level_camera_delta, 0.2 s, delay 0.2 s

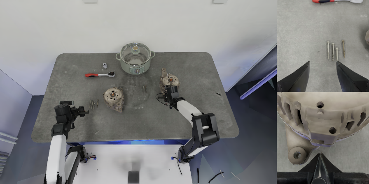R 227 927 503, 3 81 59, 100 0 -5, 0. L -349 822 367, -4 68 74, 100 0 5, 39. Camera 979, 1 86 50, 100 -1 0

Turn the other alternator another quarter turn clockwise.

R484498504503501500500 L500500500500500500501
